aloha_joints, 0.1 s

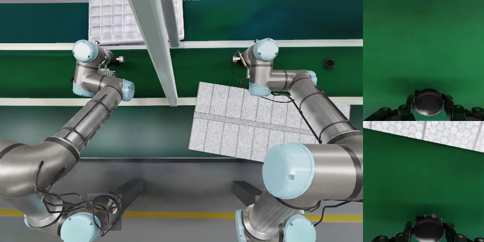R joints 89 -55 97 -149 -90 -1, 707 -264 37, 29 0 -96, 0 100 -1, 53. L joints 75 -56 99 -149 -86 -14, 708 355 39, 29 0 -96, 0 100 0, 51. Camera 294 2 993, 13 3 -99, 0 -100 -3
[1.314, -0.981, 1.734, -2.606, -1.495, -0.246, 0.58, 1.553, -0.963, 1.702, -2.604, -1.571, -0.020, 0.61]

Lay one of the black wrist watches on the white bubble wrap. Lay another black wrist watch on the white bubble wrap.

[1.255, -1.163, 1.863, -2.564, -1.510, -0.190, 0.12, 1.507, -1.163, 1.867, -2.572, -1.557, -0.064, 0.16]
